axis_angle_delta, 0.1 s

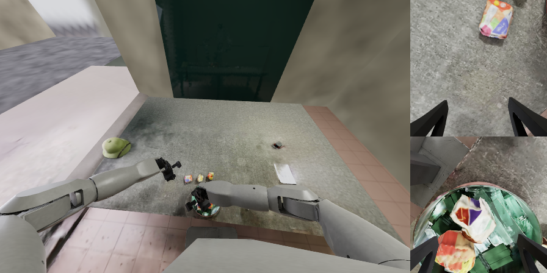R 311 100 137, -8 12 -99, 81 59 0, 89. L 483 323 162, 6 -12 -99, -86 -52 1, 66. Base. Camera 158 60 1028, 63 1 -77, 1 -100 0

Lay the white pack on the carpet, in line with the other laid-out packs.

right position: -0.1 -0.1 -0.4; rotation: -0.61 0.64 0.47 0.2; gripper: 9.0
left gripper: 6.7
base: 0.0 0.0 0.0
